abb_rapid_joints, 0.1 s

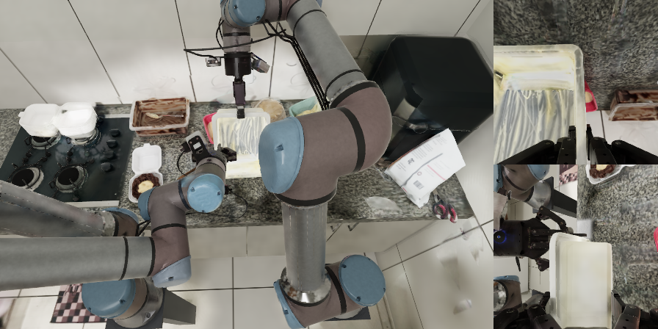R joints 104 -63 59 -50 -83 101, 460 -23 304, -59 -3 -81, 81 1 -59, 73. L joints 11 -110 144 -139 -37 -71, 399 56 220, 81 0 -58, 0 100 0, 13. Camera -102 -18 932, 52 -2 -85, -4 -100 0
T_ROB_R: MoveAbsJ [103.8,-62.8,58.6,-50.3,-82.9,101.0], vmax, fine, tool0;
T_ROB_R: g_MoveTo 73.5;
T_ROB_L: MoveAbsJ [11.0,-109.9,144.1,-138.9,-37.3,-71.2], vmax, fine, tool0;
T_ROB_L: g_MoveTo 13.1;

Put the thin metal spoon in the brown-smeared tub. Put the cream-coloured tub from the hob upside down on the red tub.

T_ROB_R: MoveAbsJ [103.9,-62.7,58.6,-50.1,-82.7,101.1], vmax, fine, tool0;
T_ROB_R: g_MoveTo 33.7;
T_ROB_L: MoveAbsJ [10.6,-109.8,144.2,-138.9,-36.7,-71.6], vmax, fine, tool0;
T_ROB_L: g_MoveTo 41.7;
